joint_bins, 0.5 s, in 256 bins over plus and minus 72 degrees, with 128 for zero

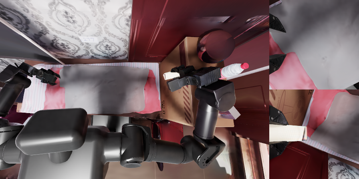R joints 32 -68 -61 -113 3 -20 98, 349 -483 534, 32 7 -94, 85 41 32, 33. L joints -9 56 -18 -95 -31 -10 -82, 362 377 199, -4 -8 -100, -92 40 0, 49. Camera 146 -196 1165, 16 -8 -98, 2 -100 8

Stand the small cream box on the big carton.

138 129 103 137 163 87 128 66 128 128 128 128 128 128 128 124
